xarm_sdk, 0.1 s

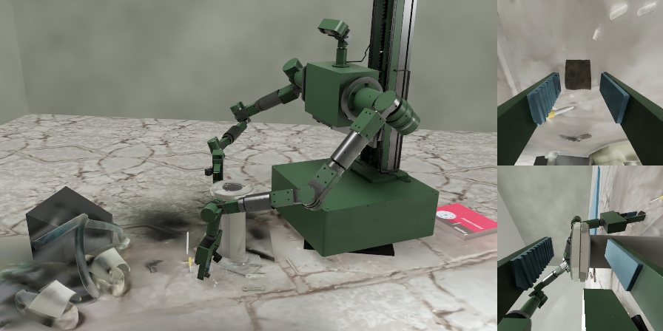R 473 -112 271, 33 95 0, 1 0 -100, 64. L 605 146 17, 17 -12 -98, 58 82 0, 49. Camera 983 1679 1008, -32 -88 -34, -94 34 0
right.set_servo_cartesian([473.0, -112.1, 271.3, -89.8, -0.3, -19.0])
right.set_gripper_position(636)
left.set_servo_cartesian([605.5, 146.0, 17.4, 179.8, 12.2, 144.7])
left.set_gripper_position(484)

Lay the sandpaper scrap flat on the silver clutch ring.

right.set_servo_cartesian([473.1, -112.0, 271.1, -89.9, -0.3, -19.0])
right.set_gripper_position(637)
left.set_servo_cartesian([605.4, 146.0, 14.1, 180.0, 12.2, 144.9])
left.set_gripper_position(472)
